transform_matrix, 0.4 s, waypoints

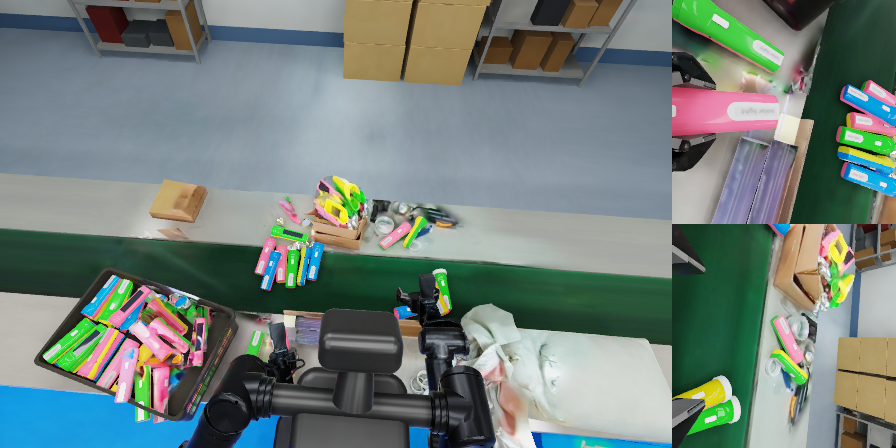R 464 -224 171, 81 12 -58, 16 -99 2, 107. L 214 213 108, 48 14 -87, 28 -96 0, 43. Camera -122 34 1388, 57 3 -82, 8 -100 2
right matrix: 0.572 0.157 0.805 0.464 0.105 -0.987 0.118 -0.224 0.814 0.017 -0.581 0.171; gripper: 0.107
left matrix: 0.833 0.281 0.477 0.214 0.243 -0.960 0.140 0.213 0.497 -0.001 -0.868 0.108; gripper: 0.043

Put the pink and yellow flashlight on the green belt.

left matrix: 0.855 0.176 0.488 0.257 0.150 -0.984 0.092 0.183 0.497 -0.006 -0.868 0.109; gripper: 0.000
